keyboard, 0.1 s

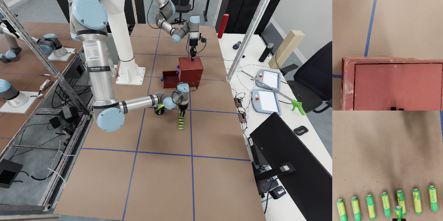R 136 956 630, 10 99 -4, 23 1 97, 9. L 236 777 1108, 4 90 -43, 9 -43 -90, 8. Camera 1009, 0 82 58, 100 0 0

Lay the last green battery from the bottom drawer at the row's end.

R> a4 f1 s22 q2 x8 L> x1
